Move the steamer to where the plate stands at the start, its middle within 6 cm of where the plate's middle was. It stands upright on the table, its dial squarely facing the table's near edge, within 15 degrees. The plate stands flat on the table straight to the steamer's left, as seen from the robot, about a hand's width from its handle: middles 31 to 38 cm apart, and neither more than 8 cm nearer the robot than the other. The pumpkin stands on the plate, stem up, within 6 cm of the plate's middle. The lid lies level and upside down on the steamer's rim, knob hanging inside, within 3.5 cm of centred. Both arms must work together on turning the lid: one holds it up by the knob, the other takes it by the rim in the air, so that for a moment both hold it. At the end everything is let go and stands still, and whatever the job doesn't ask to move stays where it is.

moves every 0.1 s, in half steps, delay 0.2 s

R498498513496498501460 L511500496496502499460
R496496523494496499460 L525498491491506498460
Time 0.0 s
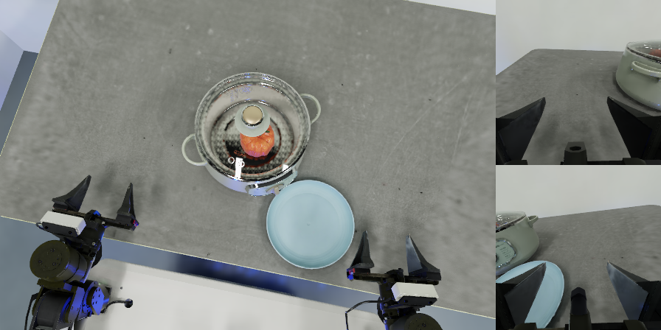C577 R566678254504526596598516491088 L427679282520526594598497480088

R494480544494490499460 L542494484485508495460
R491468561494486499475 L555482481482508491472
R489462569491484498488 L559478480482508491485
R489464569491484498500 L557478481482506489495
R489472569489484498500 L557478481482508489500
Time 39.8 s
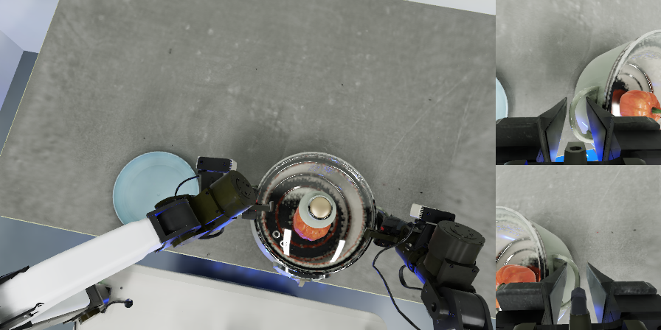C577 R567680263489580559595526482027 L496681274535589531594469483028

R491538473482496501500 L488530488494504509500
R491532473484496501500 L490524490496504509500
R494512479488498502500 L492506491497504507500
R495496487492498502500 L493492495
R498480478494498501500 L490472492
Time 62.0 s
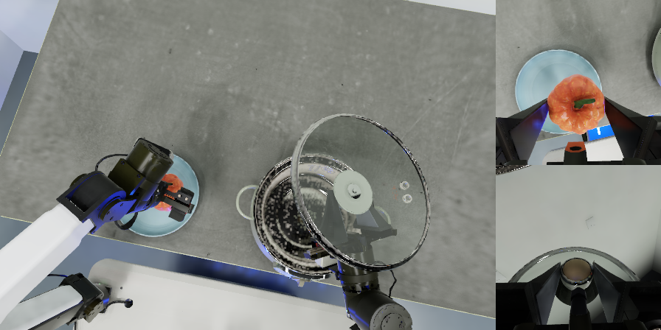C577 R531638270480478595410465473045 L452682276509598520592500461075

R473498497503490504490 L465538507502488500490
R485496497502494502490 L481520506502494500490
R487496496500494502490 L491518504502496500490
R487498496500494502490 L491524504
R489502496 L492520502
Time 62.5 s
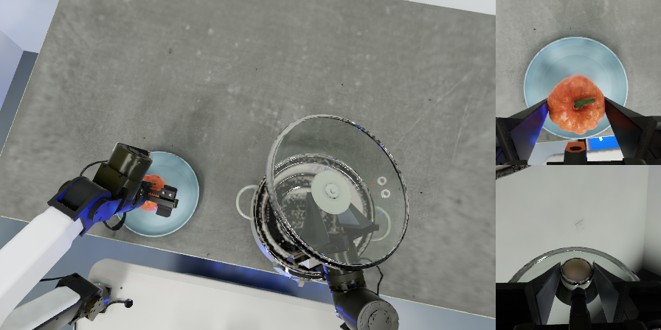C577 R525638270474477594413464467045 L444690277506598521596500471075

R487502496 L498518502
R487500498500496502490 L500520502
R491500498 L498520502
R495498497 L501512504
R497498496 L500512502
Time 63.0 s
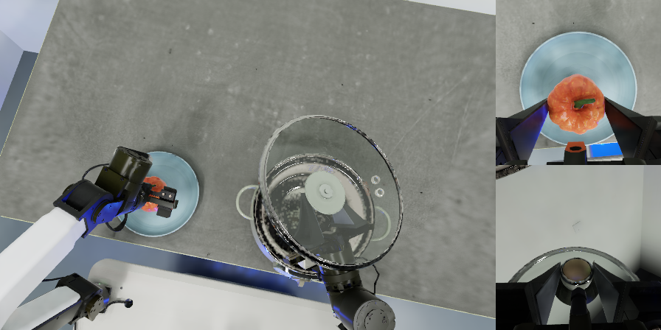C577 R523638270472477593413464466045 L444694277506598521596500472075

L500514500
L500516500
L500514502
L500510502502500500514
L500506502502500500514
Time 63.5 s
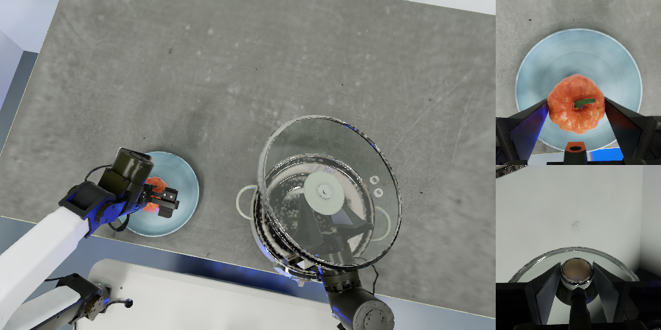C577 R523638269472476593413464465045 L444697277506598521596500472075

L500504500502500500512
hold
hold
hold
hold
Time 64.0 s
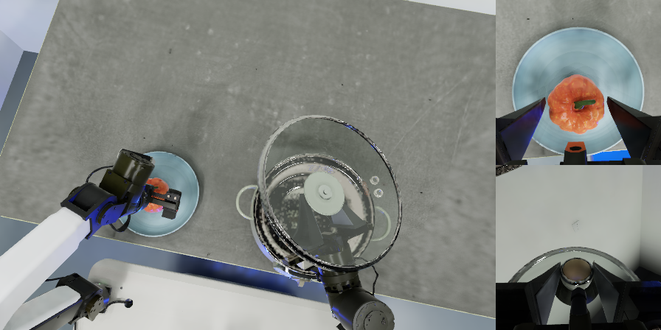C577 R523638269472476593414464465045 L444698277507597522596500471088

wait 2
L497480496
L496458491
L502422481497498496460
L509400474497494493460
L534398467492488481472
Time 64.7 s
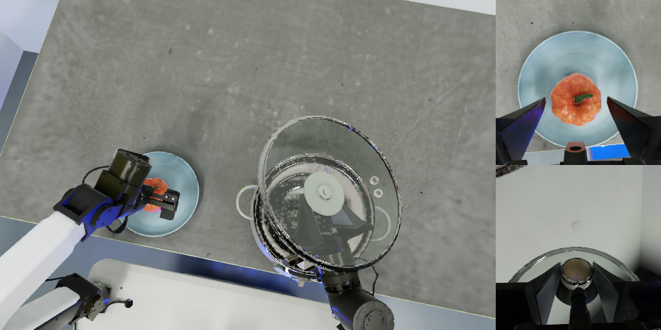C577 R523638269472476593414464465045 L444690276508597523596499472074

L554408465489484474491
L567412465488480468500
L569410468487478466500
L567408469489478465500
L568408471489478465500
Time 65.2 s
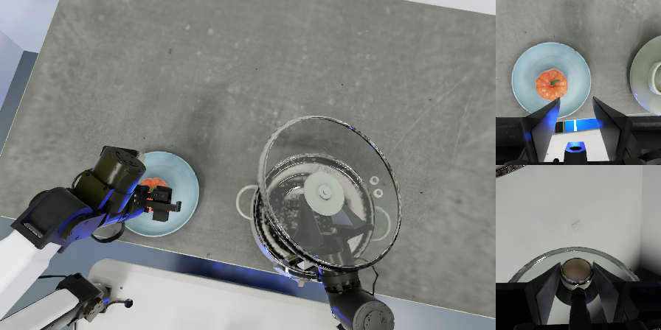C577 R523638269472476593414464465045 L459664269528594521596475485046

L568408473489478465500
L568408473487478466500
L568408473488478468500
L568406475490478467500
L566406475489476465500
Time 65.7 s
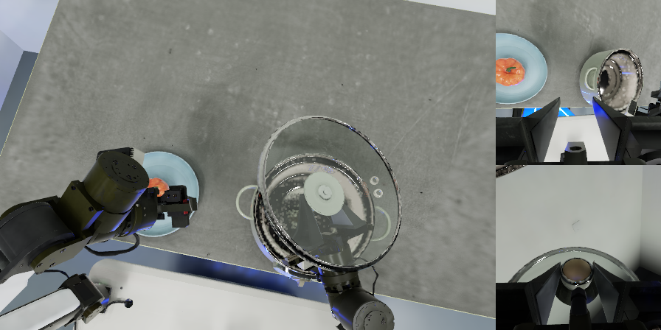C577 R523638269472476593414464465045 L474643264548585521587451500046

L565408479492476467500
L566406483492476467500
L568404483492476467500
L558416485492478469500
L549430489495480473500
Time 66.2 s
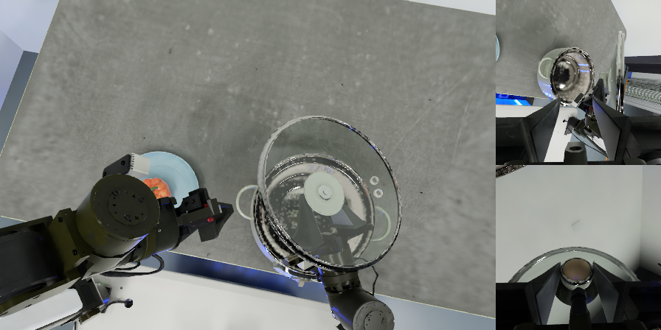C577 R523638269472476593414464465045 L492620258566571525569430517046

L528460497497486484500
L511484504499492494500
L499498506
L499498504
hold
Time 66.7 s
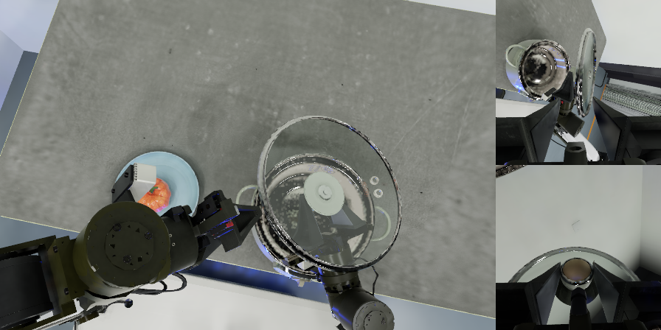C577 R523638269472476593414464465045 L498611256572563529558423524046

hold
hold
hold
hold
hold
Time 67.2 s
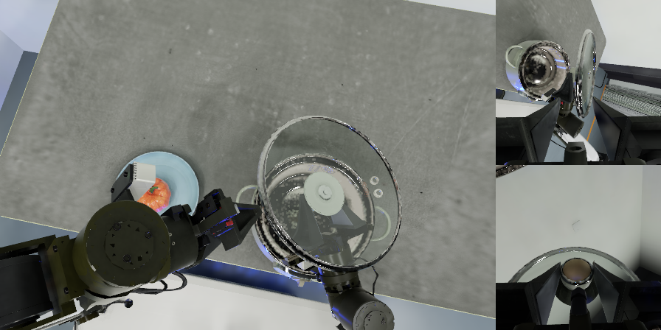C577 R523638269472476593414464465045 L498611256572563529558423524046

L511506502500500500505
L519510502500500500505
L532516506
L536518507
L536522509
L532522510
L531522510
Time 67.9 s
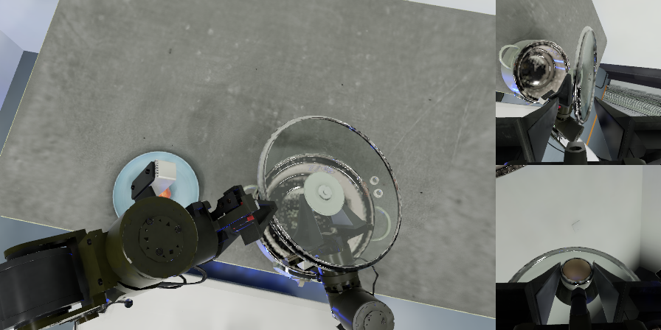C577 R523638269472476593414464465045 L504615258571564529559423524050

L526518509
L522514508
L518512507
L516510507
L515510505
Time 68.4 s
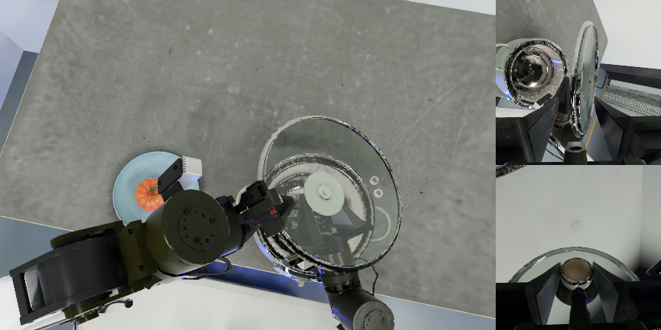C577 R523638269472476593414464465045 L510619260571564529559423524050

L515512505
L511508502
L506506501500500498480
L506504501500500498480
L506504501498500498460
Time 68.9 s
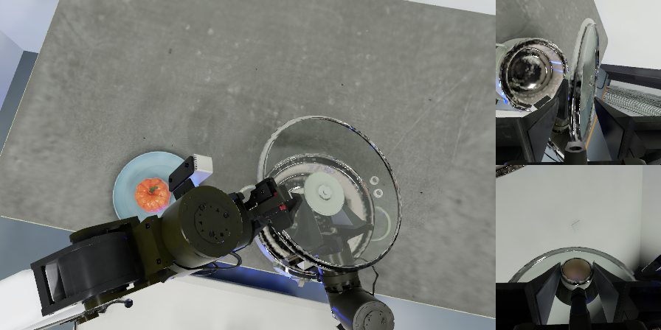C577 R523638269472476593414464465045 L512621261571564529559423524042

L506504501498500498469
L506502501500500498484
L509496502501500496491
L509494502501500496491
L509494502501500496491
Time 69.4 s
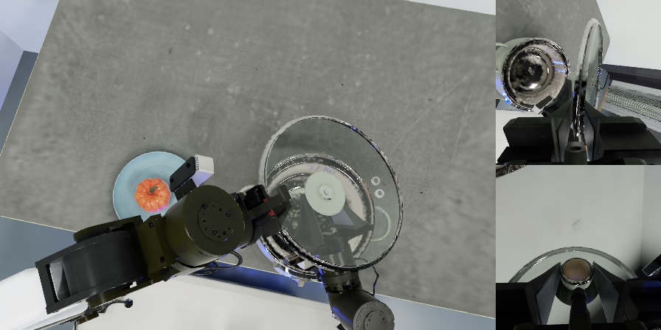C577 R523638269473476593413464466045 L511622261571565529560424525010

L509494502
L509494502
L509494502
L506494501
R496500499 L506494501
R496498499 L506494501
R496498499 L506494501
R496498499500496500522 L505494503
R496498499500496500522 L505494503
R494500499500496500518 L504494501
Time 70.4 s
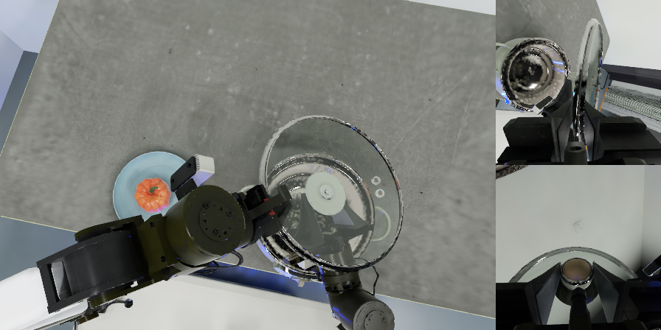C577 R523637269473475593414463465056 L512623261571565529560424525010

R498514502 L500488500
R500514502 L498486500
R500514502497500494500 L500486500
R500514502497500494500 L500488498
R504510491 L500484500
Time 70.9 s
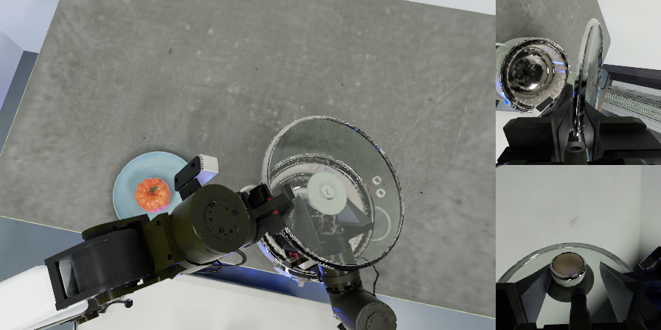C577 R523636269471474592415463463066 L512623261570565529560424525010

R510506480 L500480500
R517504460495504497500 L501478504
R522504447493506497500 L500478510
R525506440493506497500 L500484512505494495491
R526512442495504495500 L499490515507494493491
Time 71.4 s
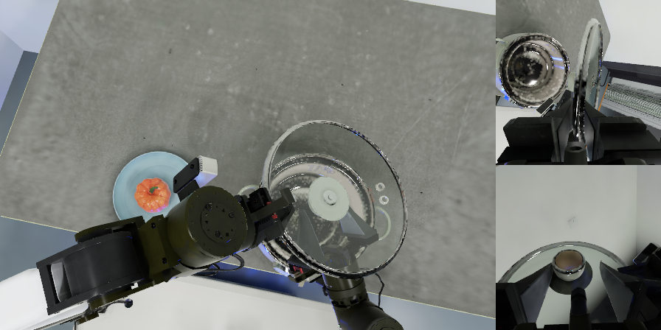C577 R525634261471473592415463462066 L513621259572565526560424525010

R552522463493518493500 L500494508506498491491
R567522479491526494500 L500492502506500489491
R577520495491532494500 L502488502506500489491
R581522507493534493500 L502486502508502486491
R584522512493534495500 L502488502508502486491
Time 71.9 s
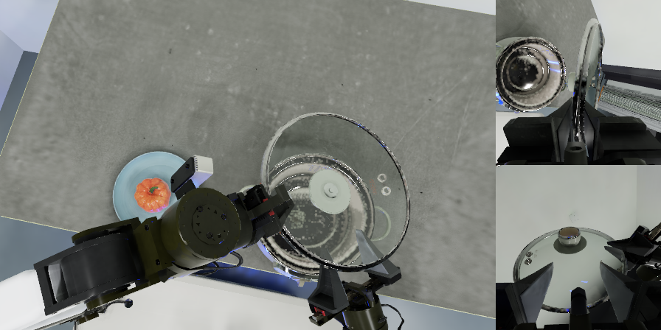C577 R536632250478472593413462468066 L512620261575559531554419523010

R582518511493534495500 L502488502508502488491
R577516510493530497500 L504486501508502486491
R579514509494530499500 L502486500508500486491
R579512509494530501500 L502486500508500486491
R579510507494530501500 L502484502508500486491
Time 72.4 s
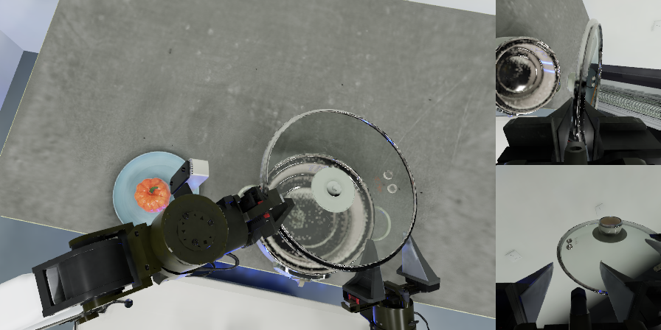C577 R554634252499473596407464490066 L512620261579552533548415520010

R578510505496528501500 L504490501508502486491
R578510505496528503500 L504496501509502484491
R576508506496528503500 L504518497506502489491
R578508505496528503500 L503538495505502493491
R571502501499526504500 L503552493503502495491
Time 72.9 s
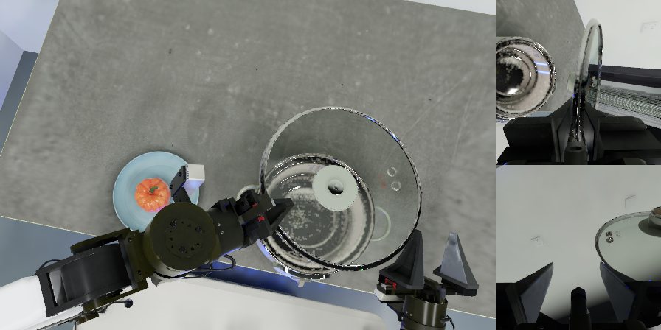C577 R572635253520475595407465510066 L512625261582546534542411518010

R565502500501522504500 L505556493503500495491
R542502498501516504500 L505552495505500493491
R522502498501510504500 L506548497504500491491
R512506498499508504500 L506546497504500491491
R514506497498508502500 L506548497504500491491
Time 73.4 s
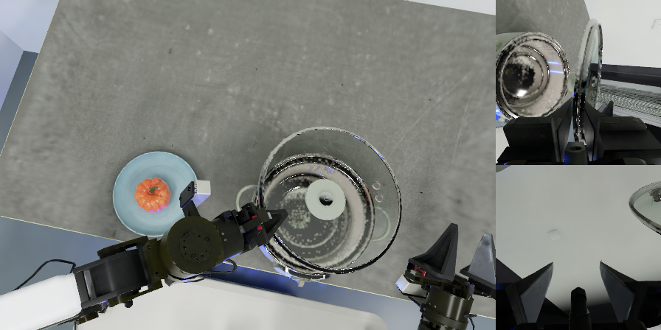C577 R580634254528474592408464518066 L512641259582547533544412517010

R516506497498508502500 L504550497502498491491
R516506497498508502500 L506550497502500491491
R510506498498506502500 L506546497502500491491
R508506498 L506538499503500493491
R504506501 L506522499503500493491
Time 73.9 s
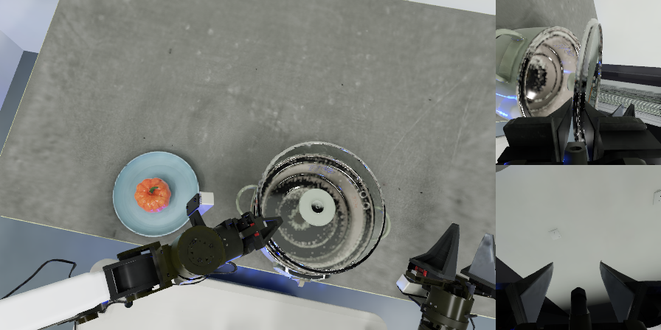C577 R581634254530475592409464520066 L512658258582547534543412517010

R502502500 L506514501505500493491
L506512501503500493491
L504506501503500493491
L504506501503500495491
L505504503503500493491
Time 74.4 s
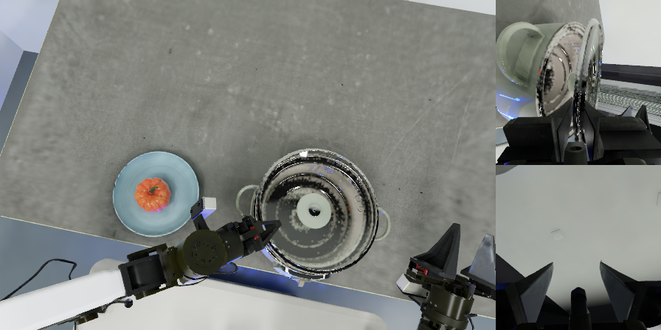C577 R581635254531476592409463521066 L512665257582546534543411517010

L505506503
L504502501
L502504500
L502510500
L502514500
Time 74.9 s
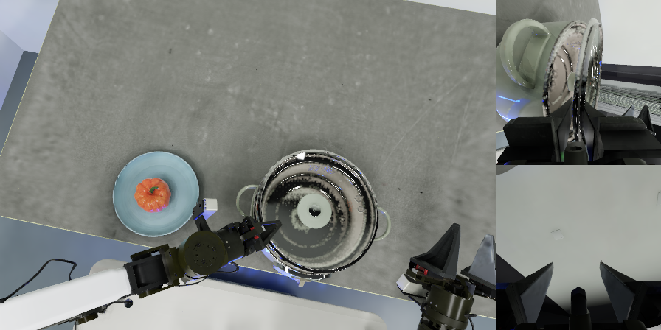C577 R581635254531476592409463521066 L513667257583544534541410516010

L500512498
L500508498
L498506498
L498506498
L498506498
